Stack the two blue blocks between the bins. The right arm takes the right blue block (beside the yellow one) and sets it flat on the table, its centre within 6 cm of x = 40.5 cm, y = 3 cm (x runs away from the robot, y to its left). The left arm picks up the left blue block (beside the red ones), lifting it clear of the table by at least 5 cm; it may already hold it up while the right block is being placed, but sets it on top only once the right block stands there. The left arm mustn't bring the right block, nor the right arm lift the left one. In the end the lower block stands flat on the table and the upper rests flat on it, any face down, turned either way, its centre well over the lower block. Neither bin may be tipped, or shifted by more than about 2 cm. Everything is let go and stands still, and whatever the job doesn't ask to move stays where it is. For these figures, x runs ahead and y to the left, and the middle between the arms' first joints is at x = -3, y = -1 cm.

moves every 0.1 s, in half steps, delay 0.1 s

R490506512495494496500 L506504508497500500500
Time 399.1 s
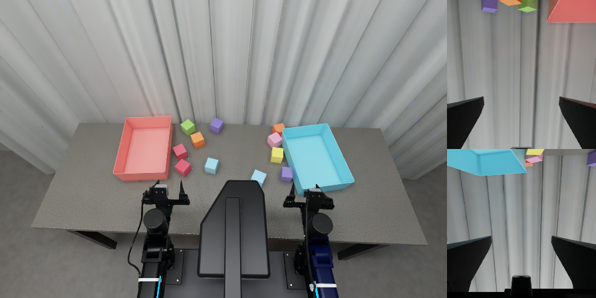C558 R569708343506511599400498507084 L447707345503513599400500503085

R480512523491488495500 L514506515494502500500
R466518539485476490500 L525512529487502502500
R457520550482466484500 L534514540483504504500
R454526553479458482500 L542520552478504504500
R456530551477454480500 L547528559471506506500
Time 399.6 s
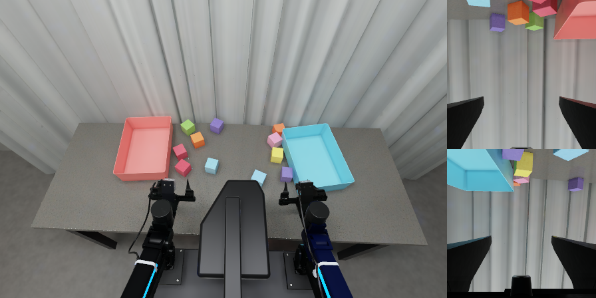C558 R563717351490530595401506487084 L454714352507529595400497508085

R458536546473452479500 L547540556465508507500
R460542540473452479500 L543546551464508505500
R463550534469450478500 L540554545461508506500
R464556530466450478500 L540562542458510506500
R466558527467450480500 L538568538457510507500
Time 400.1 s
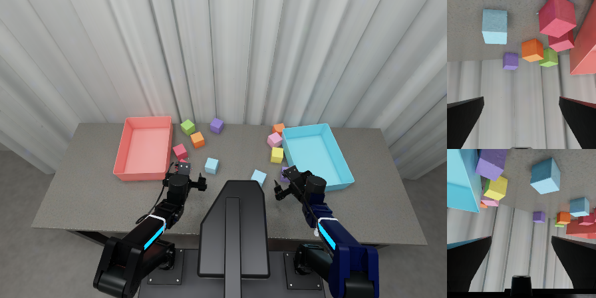C558 R555728361465557574414513450084 L464725364510558581401495515085

R468564522465452480500 L541570535455512506500
R466568521465450480500 L539576534455512506500
R467572519465450480500 L539582531457512507500
R468576515465452483500 L534578524462510507500
R468576515466456484500 L530568521469508505500
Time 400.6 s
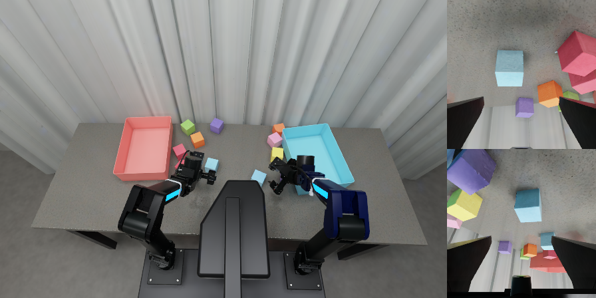C558 R549741368455578544438508422084 L472741372511581558403496524085

R477562509474468488500 L519548514479506503500
R485548503481478491500 L513536509487504502500
R491528498490488496500 L507520504493504502500
R495514493493494499500 L506510500
R498506493 L504504498
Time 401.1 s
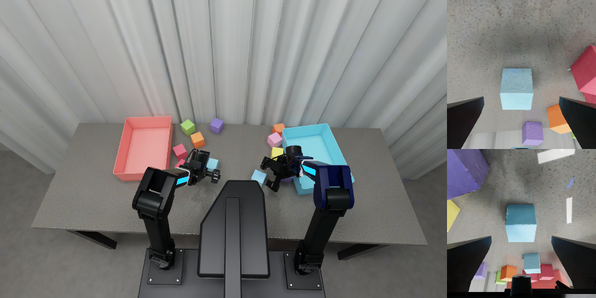C558 R546752371456587522455500411084 L475749375511588547404497527085

R497504495 L504504498
R497504495 L503504500
R497506495 L503504500
R498504496 L503504500
hold
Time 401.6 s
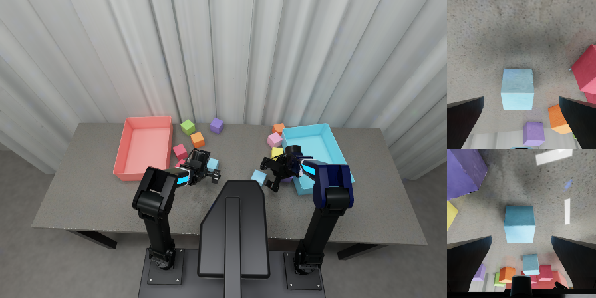C558 R546752370456587521455499411084 L475749375511588547404497528085

hold
hold
hold
hold
hold
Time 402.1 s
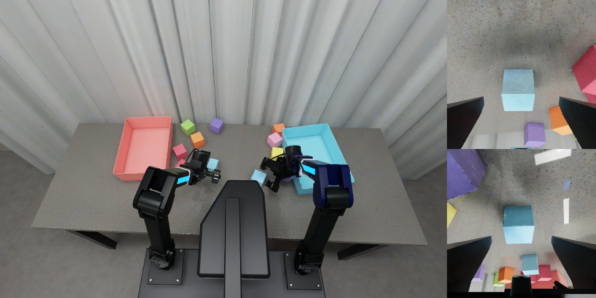C558 R545752370455587520455498411084 L475749375511588546404497528085

R493510502 L504508514
R485518505 L507516525
R468540515502500501500 L515540553
R458556522 L521556576
R459558523 L519564572
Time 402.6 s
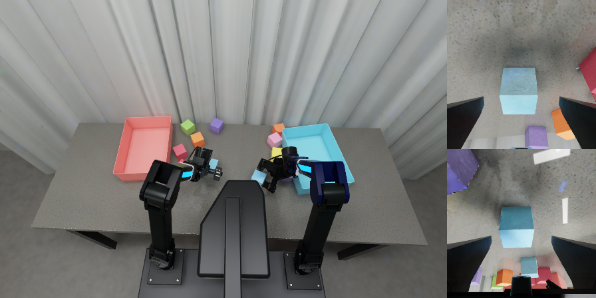C558 R541758371454587519456497410084 L478755381511588545404497528085

R466548527 L516562558
R480534523504504498500 L509546539
R487524515 L506530526
R495512509504504498460 L503512515501498498460
R499504507503502497460 L501504508501498498460
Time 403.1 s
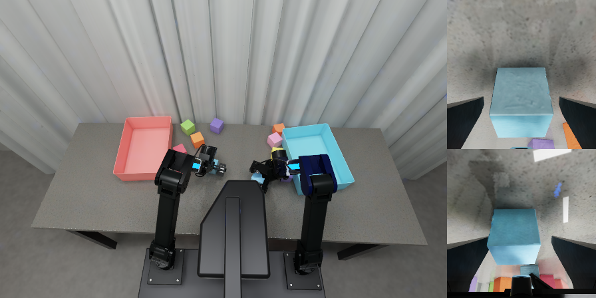C558 R535767374454586520456497410077 L481767391511588545404497529078

R502502504501502498460 L499500502500498500460
R503502503500502497479 L499502502500498500478
R502502501500502497482 L497502500500498500482
R502502501500502497482 L496502502500498500482
R502502501501500498482 L497502500500500500482
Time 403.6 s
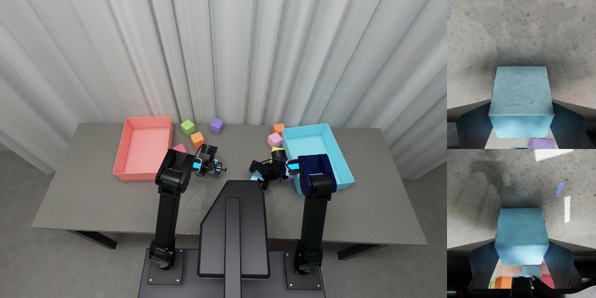C558 R535767375454586521455498410048 L482767392511588546404498529048

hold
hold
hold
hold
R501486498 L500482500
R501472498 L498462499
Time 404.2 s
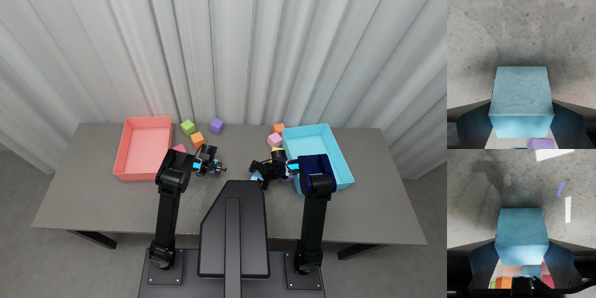C558 R535767375454586521455499411048 L481767392511588546404498529048

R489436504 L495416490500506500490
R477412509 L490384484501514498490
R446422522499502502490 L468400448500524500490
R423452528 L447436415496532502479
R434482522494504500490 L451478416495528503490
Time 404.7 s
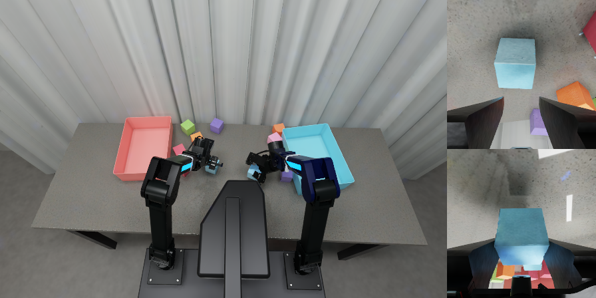C558 R526752380455586523456500410048 L475746384517588545408498539031

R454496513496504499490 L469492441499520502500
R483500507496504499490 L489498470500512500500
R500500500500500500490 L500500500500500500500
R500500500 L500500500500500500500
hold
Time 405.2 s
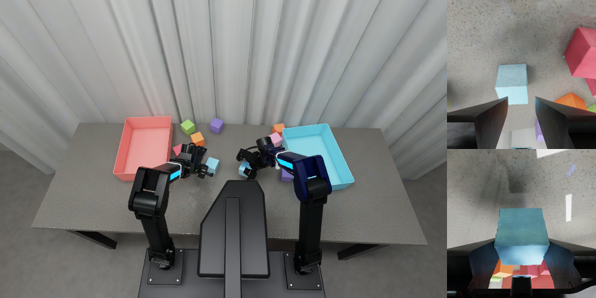C558 R521753381456587521455499411048 L470746377519589542411498545030

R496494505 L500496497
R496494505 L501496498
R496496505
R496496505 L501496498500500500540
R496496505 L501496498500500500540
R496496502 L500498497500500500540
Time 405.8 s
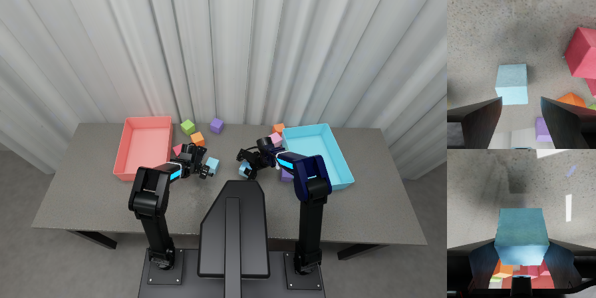C558 R521752381456587522455499411048 L470745377519588543411498545062

L500500497500500500521
L498500499500500500509
hold
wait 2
L512512510500498500500
L521524521500496500500
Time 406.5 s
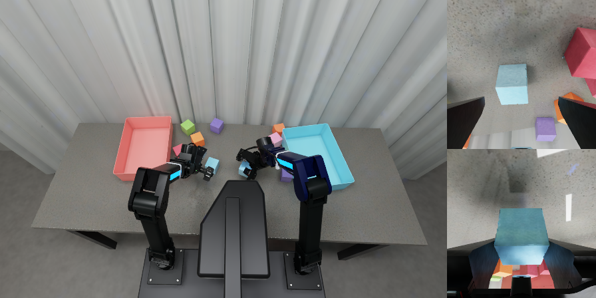C558 R520752381455587522455499410048 L470746377519588542411498545083

L540552548503488500500
L552570569504480498500
L546578572504484498500
L533574566504490498500
L518554550503494500500
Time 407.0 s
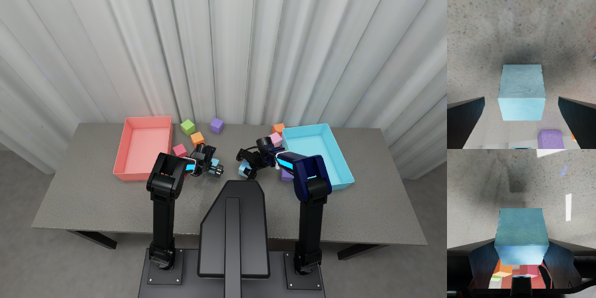C558 R520752381455587522455499410048 L480761388517589543408499539083

L508536533
L503514518503498500460
L499506510503498500460
L499502507503498500460
L499502504502498501479
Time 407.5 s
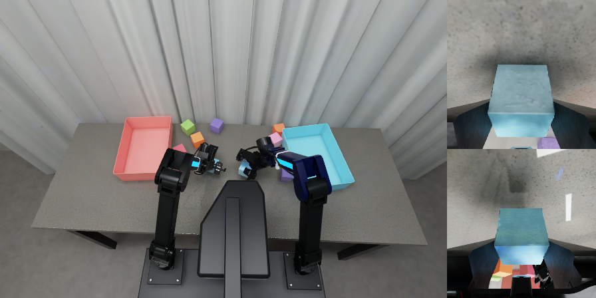C558 R520752381455587522455499410048 L482767393517588544407499537049

L497504503502498501482
L497504503502498501482
L499502502500500500482
hold
hold
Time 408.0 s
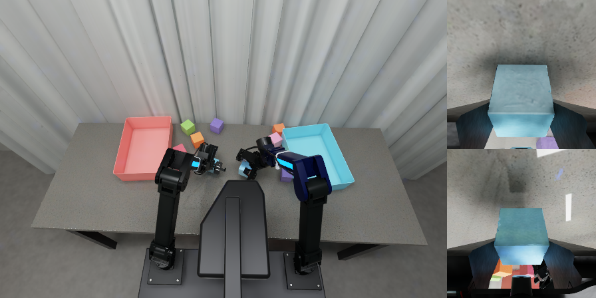C558 R520752381455587522455499411048 L482767394516588545407499537048

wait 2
L500482500
L500464500
R485500508 L494422498502504501490
R470500514498502499490 L489390498502508501490
R435502526 L455396488502514501490
R413508533495504496490 L423422473499518502490
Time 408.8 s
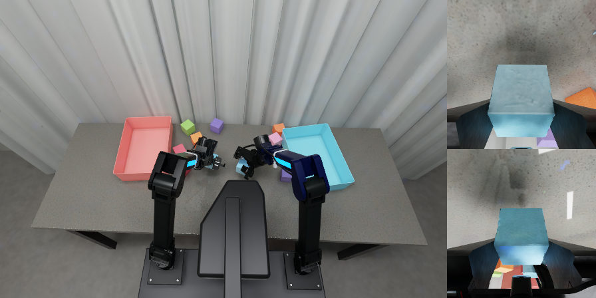C558 R516751385454586523455500411048 L480752393517588545408498539048

R412538535495506496490 L424464469496516502490
R423570531494506495490 L448490471497514500490
R465584520495506493490 L483500483498512499490
R492572509498506496490 L499498492500508497490
R505548507 L507494498
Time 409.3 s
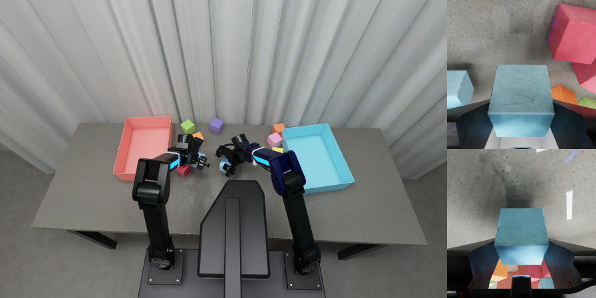C558 R498761391455587521454498411048 L466745389519589542411498545048

R506536505 L506494500
R507524504 L504494498
R509516502 L504494498
R508512499 L503496500
R507512501
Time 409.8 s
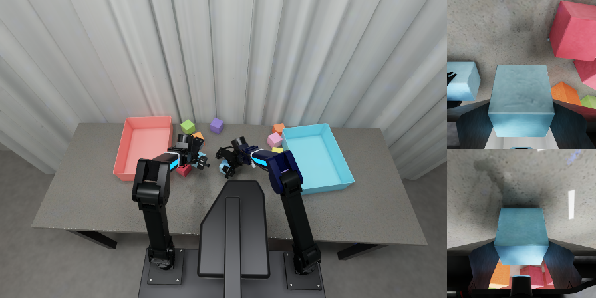C558 R497766391455587522453498412048 L466745389520588542411498546048

R507512501
R507510498
R506504500
hold
hold
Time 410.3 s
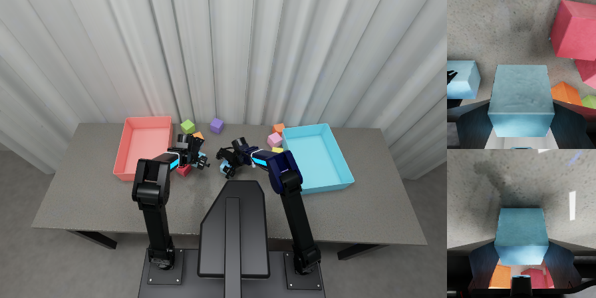C558 R498767392457587522453499412048 L467745389521588542412498547048

hold
hold
R500500500498498499536
R498500499498498499536
R508488494500500500527
R516474490500500500507
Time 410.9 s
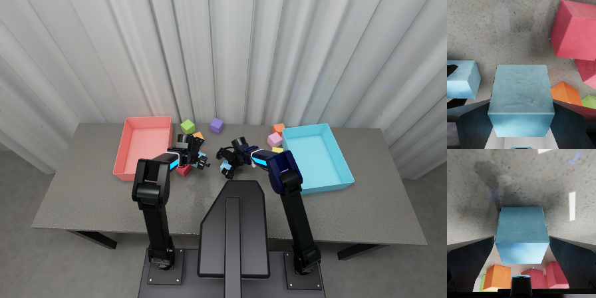C558 R499767391457588522453499412079 L467745389521588542412498547048

R534442485
R548416478
R572416462 L516500500
R587426451 L533500502
R598442442 L566502507
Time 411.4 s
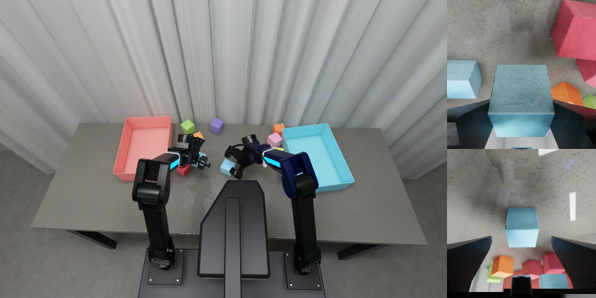C558 R511753385458588523452499412083 L468745388521588542412499548048

R600448439 L589502513
R594454444 L612500515
R585456447 L620500517
R559466459 L603514515
R539474470 L585530512
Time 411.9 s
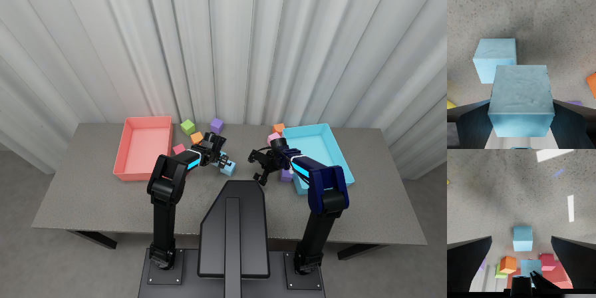C558 R536742372458588523451499413083 L496745390523588542414499550048

R514486483 L545540510500494503490
R502490491 L514538512503494503490
R494492495 L498528514504494501490
R494492495 L498520511
R493492496 L498512506
